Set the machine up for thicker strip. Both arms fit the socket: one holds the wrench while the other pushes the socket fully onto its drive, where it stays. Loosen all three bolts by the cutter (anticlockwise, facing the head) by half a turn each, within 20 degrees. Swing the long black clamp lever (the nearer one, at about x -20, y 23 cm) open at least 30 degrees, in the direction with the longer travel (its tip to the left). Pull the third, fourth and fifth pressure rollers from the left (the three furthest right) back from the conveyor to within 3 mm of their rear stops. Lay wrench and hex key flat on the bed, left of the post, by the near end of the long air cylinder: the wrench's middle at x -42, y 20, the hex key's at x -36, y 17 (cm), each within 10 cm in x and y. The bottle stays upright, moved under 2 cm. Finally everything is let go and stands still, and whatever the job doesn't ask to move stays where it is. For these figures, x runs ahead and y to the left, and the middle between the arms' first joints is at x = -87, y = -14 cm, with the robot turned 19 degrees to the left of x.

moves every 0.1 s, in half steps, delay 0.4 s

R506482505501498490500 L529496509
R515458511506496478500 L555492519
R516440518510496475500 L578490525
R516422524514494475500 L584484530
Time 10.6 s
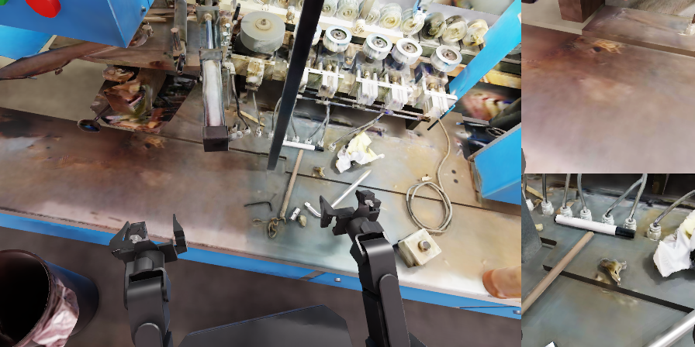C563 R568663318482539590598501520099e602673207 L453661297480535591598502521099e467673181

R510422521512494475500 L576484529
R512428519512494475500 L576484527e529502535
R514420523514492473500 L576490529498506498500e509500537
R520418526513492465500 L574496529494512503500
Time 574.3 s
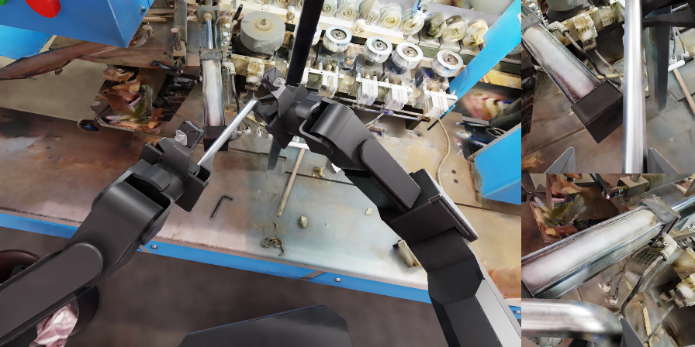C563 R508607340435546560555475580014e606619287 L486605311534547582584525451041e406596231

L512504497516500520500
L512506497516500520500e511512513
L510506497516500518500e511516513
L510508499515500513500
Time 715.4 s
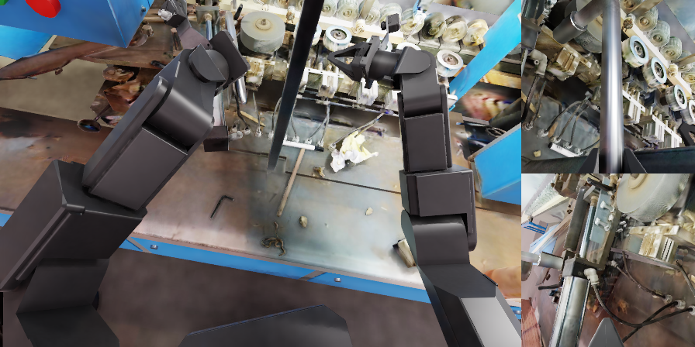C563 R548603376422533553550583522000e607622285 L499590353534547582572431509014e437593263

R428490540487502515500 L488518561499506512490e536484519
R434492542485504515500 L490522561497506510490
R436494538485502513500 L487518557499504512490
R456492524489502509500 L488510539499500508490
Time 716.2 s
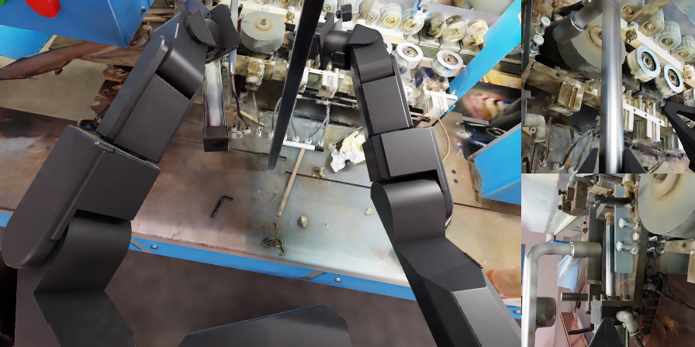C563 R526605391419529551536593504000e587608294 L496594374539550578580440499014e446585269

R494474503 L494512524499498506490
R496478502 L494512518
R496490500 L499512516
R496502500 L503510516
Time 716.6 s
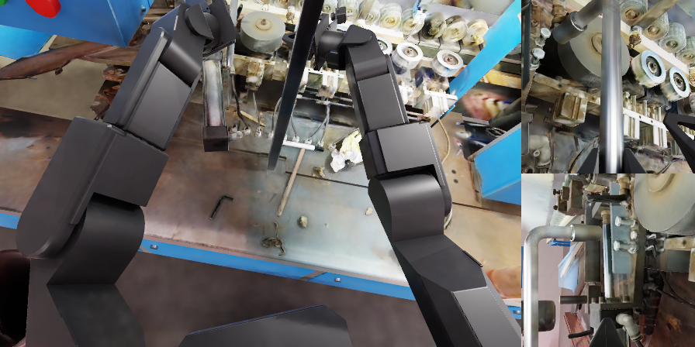C563 R524607392419530551535594501000e585606294 L495596380541550576581441496014e450583271

R496502500 L505506516
R496504500 L503506514
L501502508499498506490
L502502504499498506490
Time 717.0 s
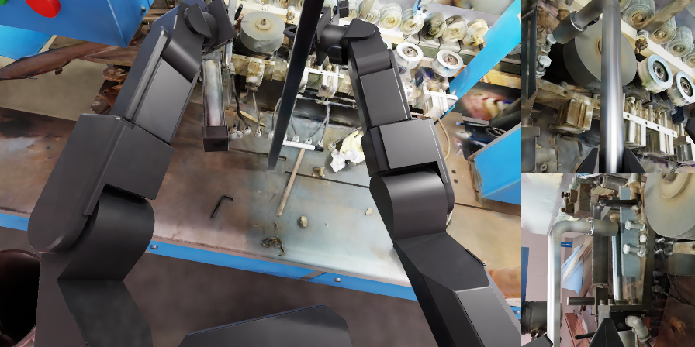C563 R525603393419529551535594502000e585604295 L494599383540550577581441496014e454582272

L504498502
L504498502
L506498503
L506498501
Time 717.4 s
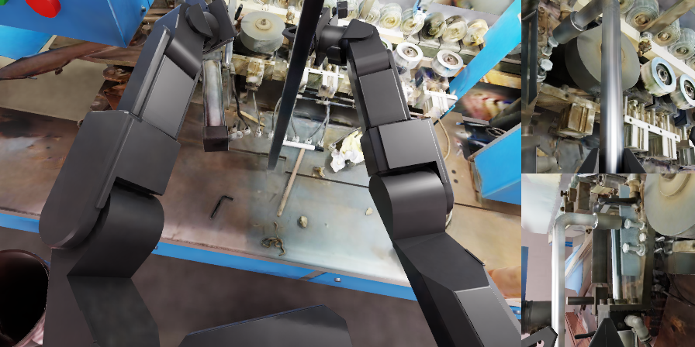C563 R524604393419529551535594502000e585604295 L494600385540551577581441497014e456581273

L506496501
hold
hold
hold
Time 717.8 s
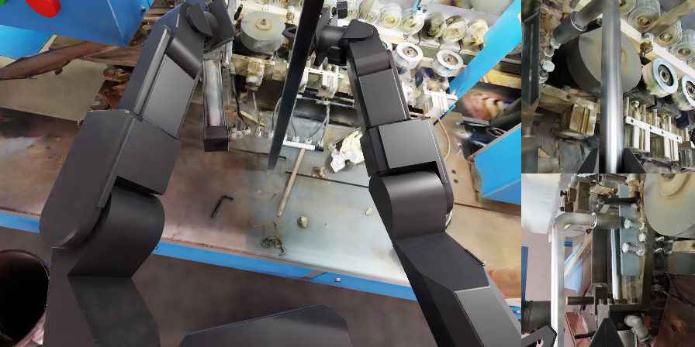C563 R524604393419529551535594502000e585604295 L494600385539551577581442497014e457581273

hold
hold
hold
L498508500498504502490
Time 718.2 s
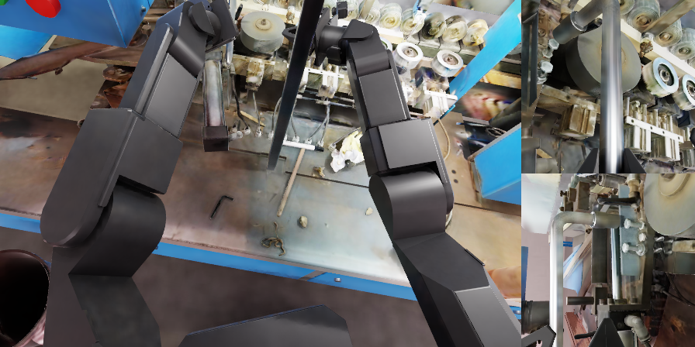C563 R524604393419529551535594502000e585604295 L495599385538551577582443497014e457580273

L496512502494506503490
L494512503496502502490
L492510503496500502490
L492514501
L494512501
L496510502498500500490
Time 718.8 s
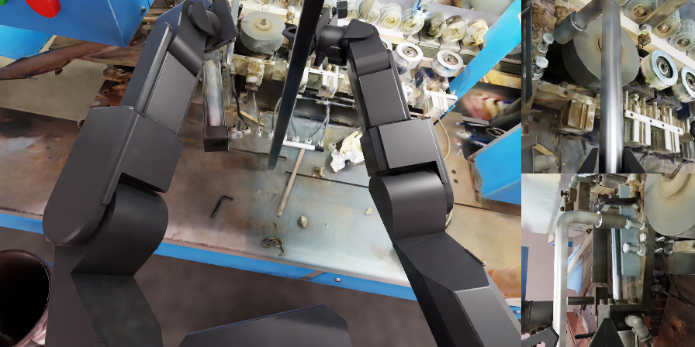C563 R524604393419529551535594502000e585604295 L495600385540553574583444495014e458579274

L496508500
L496510500
L494508499
L492508501
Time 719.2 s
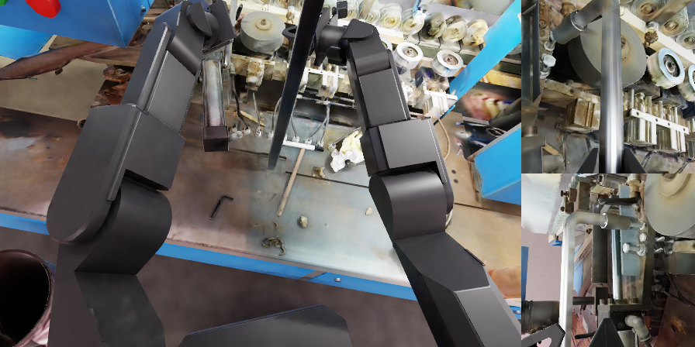C563 R524604393419529551535594502000e585604295 L494602385541554573583444495014e460579274

L490508501
L488508501
L490508499
L488508499
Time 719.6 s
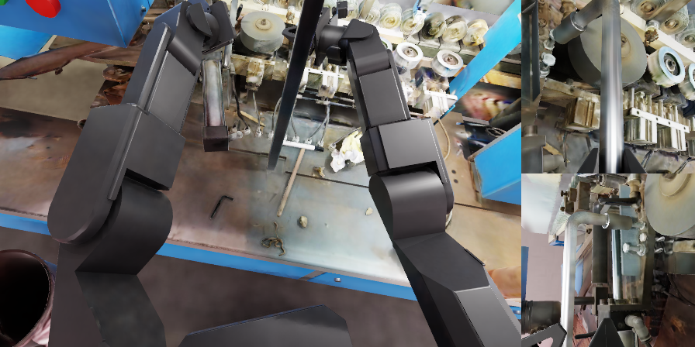C563 R524604393419529551535594502000e585604295 L494602385541555573583444495014e460579274

L486508501
L484510501
L484510501
L486510501
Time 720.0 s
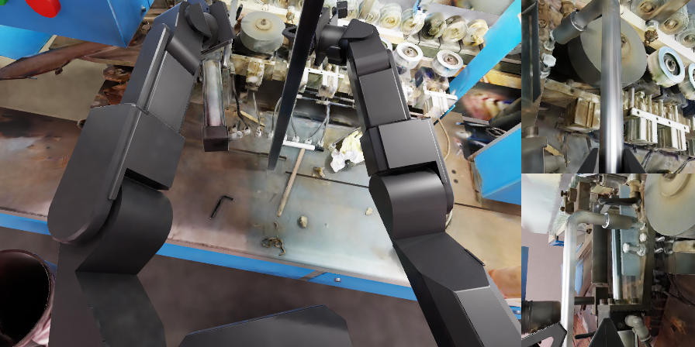C563 R524604393419529551535594502000e585604295 L494602385541554573583444495014e460579274

L486510501
L486510501
L488508501
L488508501
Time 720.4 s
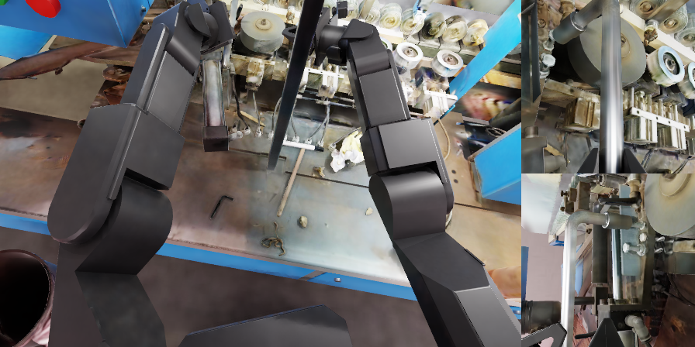C563 R524604393419529551535594502000e585604295 L494602385542554573583444494014e460579274

L490508499
L492508499
L494506499
L494506499
L494506499
L496506500
L496504500
hold
L500494500
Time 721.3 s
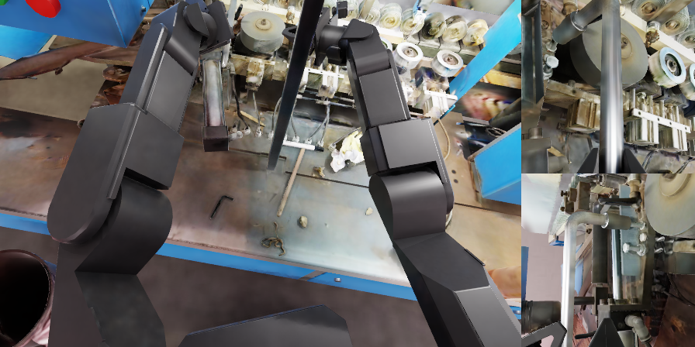C563 R524604393419529551535594502000e585604295 L493602386541554573583444495014e460579274

L500494500
L504496500
L508496499502498500490
L514498499504492498490
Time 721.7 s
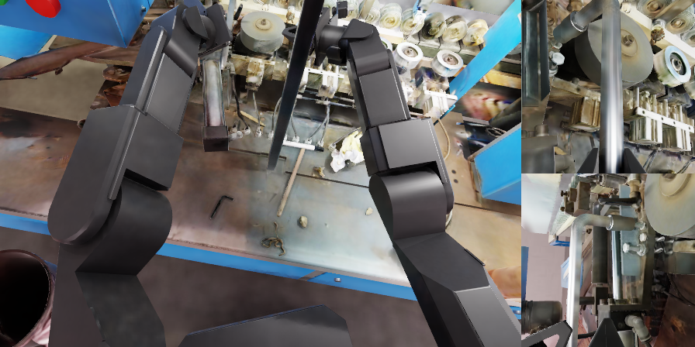C563 R524604393419529551535594502000e585604295 L492604385541555573583444496014e459580274

L520500498504490498490
L524502496504488496490
L526500498505486494490
L522500498503492494490
L524498498503490492490
L530498501503484490490
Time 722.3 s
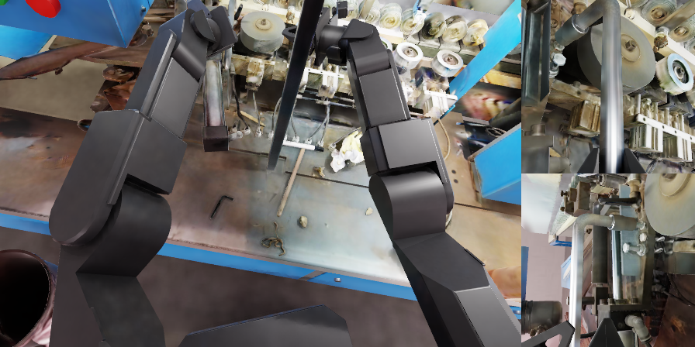C563 R524604393419529551535594502000e585604295 L494604386535554577583444501014e459581274

L536502497501488490490
L542502500501488490490
L546500500501486486490
L544500500501488486490
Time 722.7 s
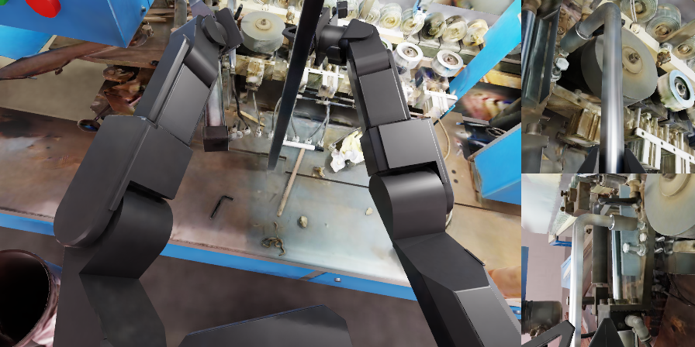C563 R524604393419529551535594502000e585604295 L495604386528551582581442509014e459584274

L546498502501488484490
L548496504502486482490
L548496502501490486490
L546494504501490484490
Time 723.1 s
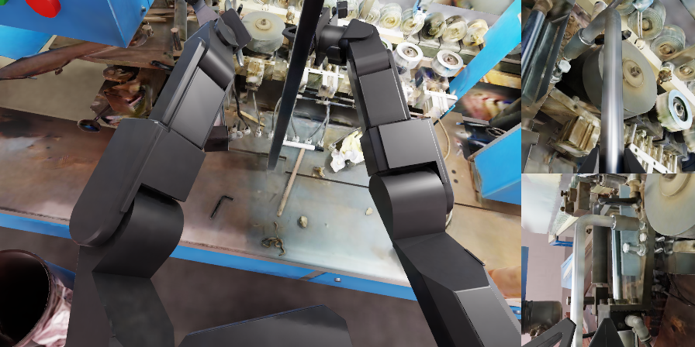C563 R524604393419529551535594502000e585604295 L497604387519548585575437519014e462586275

L548492506502486480490
L546492506501490486490
L542492506499492486490
L541488508500488482490
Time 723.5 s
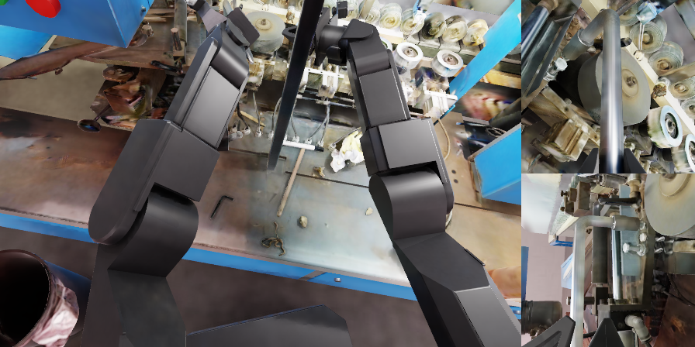C563 R524604393419529551535594502000e585604295 L499604388513546588567431527014e466587276

L541488510500488482490
L500500500500500500490
L500500500500500500490
L502496500
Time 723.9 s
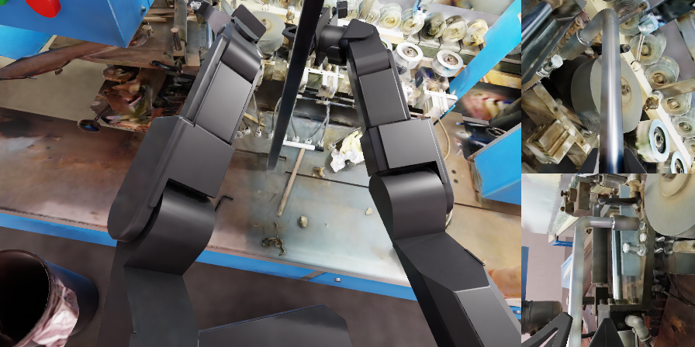C563 R524604393419529551535594502000e585604295 L501603389506545589557425534014e471587276

L514504501
L512502501
L512502501
L516504499
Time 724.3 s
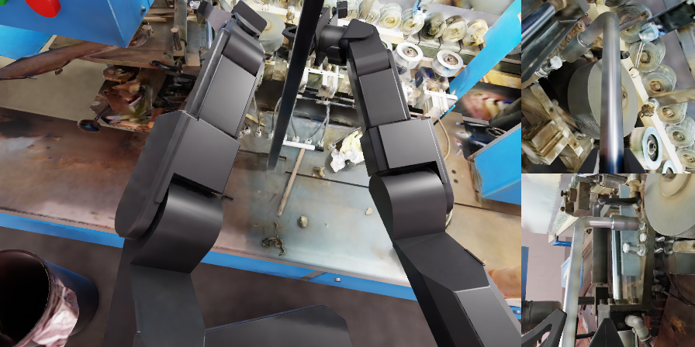C563 R524604393419529551535594502000e585604295 L501602390504545589552423536014e473585277

L522508500500500496490
L526508500501500494490
L528510501499500492490
L530512499499502492490
L534514499499504492490
L538516499501504490490
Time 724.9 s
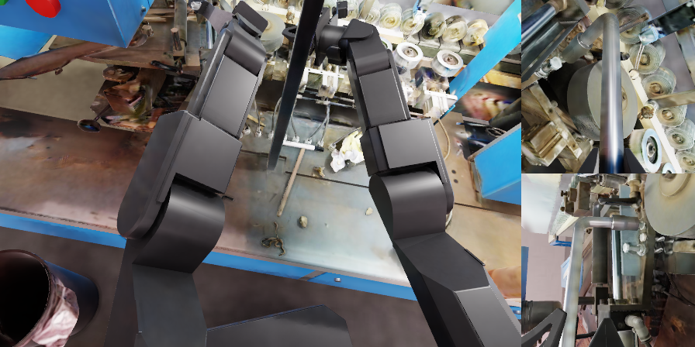C563 R524604393419529551535594502000e585604295 L501602390503545589552423537014e474585277

L542514500501504490490
L544512502503500494490
L548514502504498496490
L544514500
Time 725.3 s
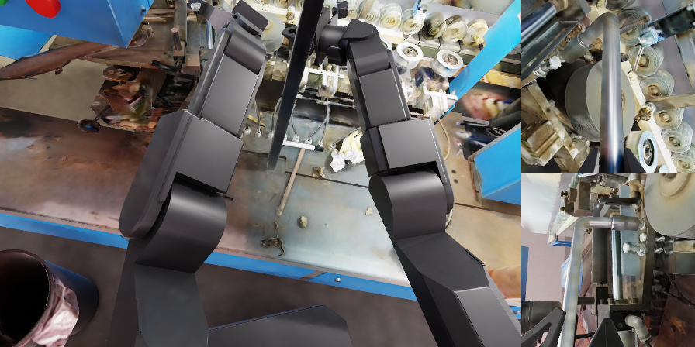C563 R524604393419529551535594502000e585604295 L501601390503544590549421538014e475585277

L536512497500506496490e510496501
L532510497500506496490e508496501
L520504498501504506490
L516506497
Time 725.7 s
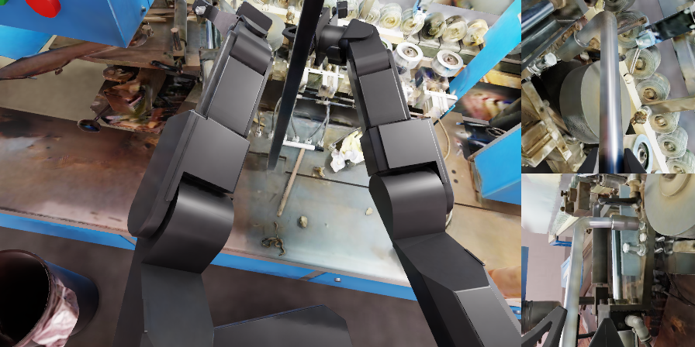C563 R524604393419529551535594502000e585604295 L503602391500542591546420538014e477586277

L518504498
L514504497
L512502499
L512498499
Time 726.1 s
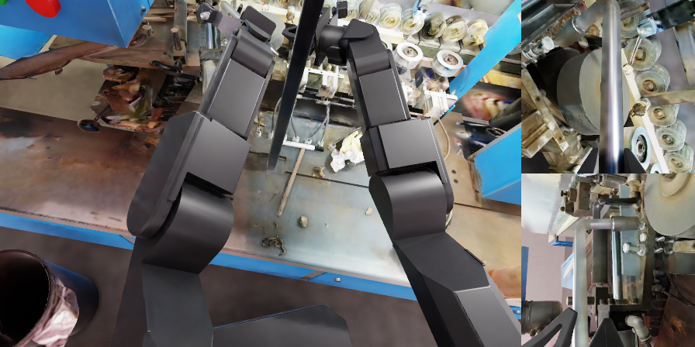C563 R524604393419529551535594502000e585604295 L505604391503543590545419537014e477585277

L510500499
L510502499
L510500499
L510500499
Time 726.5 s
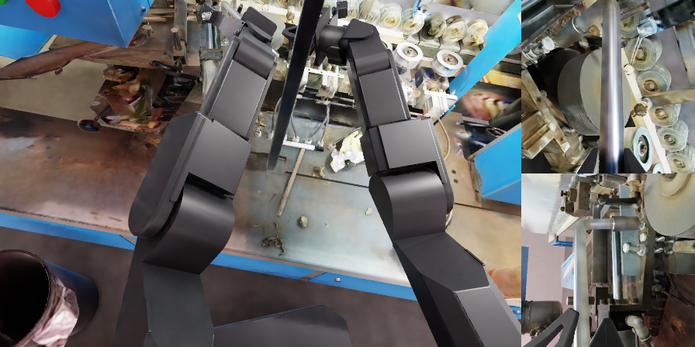C563 R524604393419529551535594502000e585604295 L506604391502542591546419537014e477586277

L508500499
L506500499
L506498499
L506498499
L506498501
L506496501
L506498501
L506502499
L506502499
L506498501
L506496501
L506500501
L504502498
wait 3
L500498498500504500490
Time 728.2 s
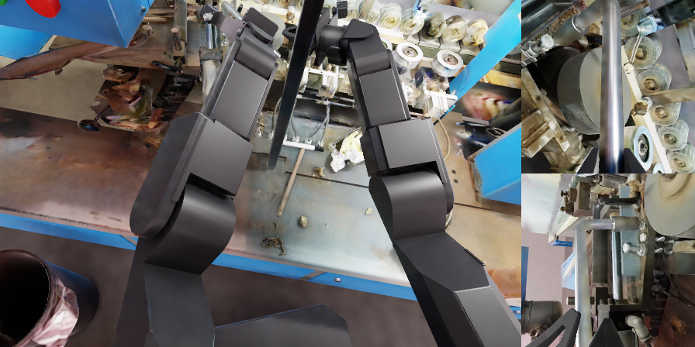C563 R524604393419529551535594502000e585604295 L506604391502542591546419537014e478586277

L496498498500508500490
L492492497500508502490
L488486497502508502490
L486490497502508504490
L486488497504506504490
L488484497502504504490
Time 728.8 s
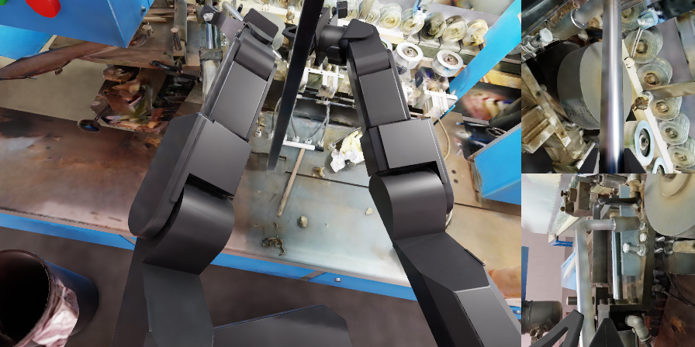C563 R524604393419529551535594502000e585604295 L507605390505543590547419536014e477586277

L488480499
L490472501502502504490
L490468503
L492464503502498504490
